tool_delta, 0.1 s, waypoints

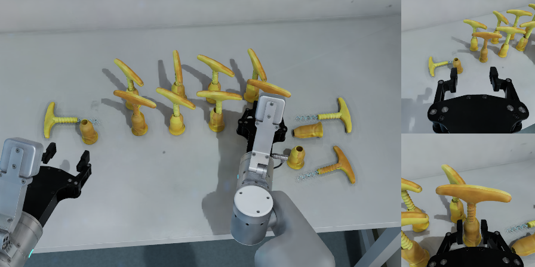R 129 822 554, 17 25 95, 98 1 -18, 27. L -198 703 386, 24 31 92, 97 1 -25, 47. Camera 870, 1 85 52, 100 -1 0

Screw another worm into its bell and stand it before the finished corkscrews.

R493496502501501500473 L500500500500500500501
